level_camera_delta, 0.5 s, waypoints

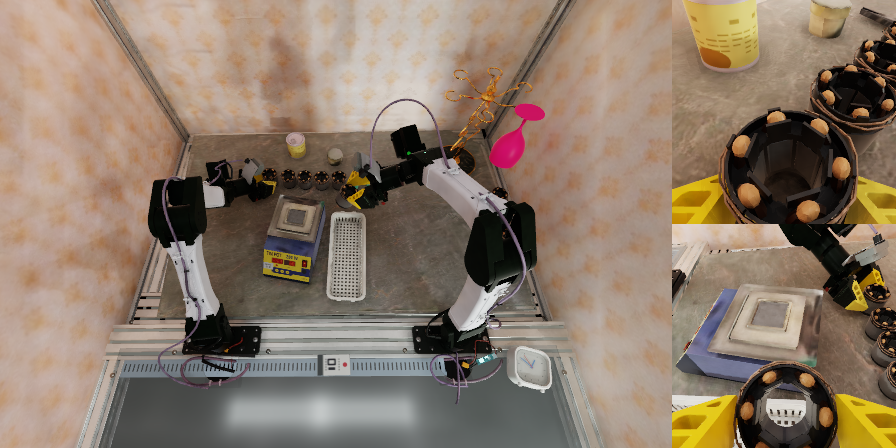R 42 646 458, -88 48 -3, -1 4 100, 50. L -230 824 632, 73 38 57, 63 -5 -77, 49. Camera 852, 0 87 49, 100 0 0

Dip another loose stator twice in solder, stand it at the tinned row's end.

R500495501502501501457 L503489503507503499458
